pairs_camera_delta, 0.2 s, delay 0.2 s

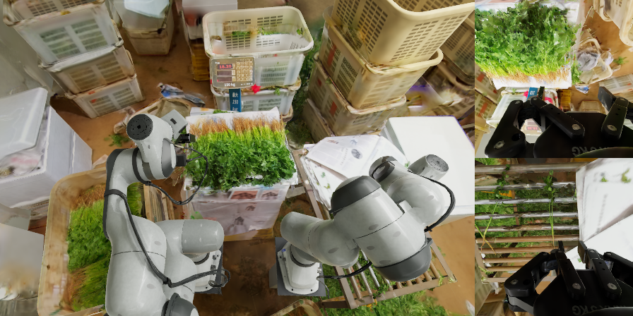R 630 188 1062, 2 51 86, -16 -85 50, 28. L -227 -66 956, 5 3 100, -100 2 5, 88. Camera 1231, -2 -50 -87

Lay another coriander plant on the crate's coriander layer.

R: position x=+52 y=+100 z=-31 rotation rx=+0.3 ry=+6.5 rz=+11.4 grip=-1 | L: grip=+1
